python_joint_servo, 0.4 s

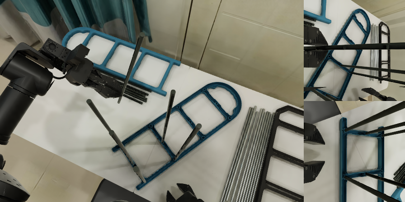R joints -34 -62 95 -140 -55 33 -33, 186 -45 69, 29 50 -81, 86 -50 0, 35. L joints 0 46 7 -98 7 9 -87, 390 268 201, 11 -77 -63, -99 -11 -4, 9. Camera 150 28 888, 35 16 -92, 42 -91 0
right.servo_j([-0.600, -1.089, 1.652, -2.450, -0.954, 0.583, -0.573])
right.gripper.move(0.035)
left.servo_j([-0.007, 0.797, 0.127, -1.717, 0.124, 0.153, -1.526])
left.gripper.move(0.009)

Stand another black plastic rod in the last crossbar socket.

left.servo_j([-0.025, 0.714, 0.049, -1.650, 0.266, 0.085, -1.496])
left.gripper.move(0.000)
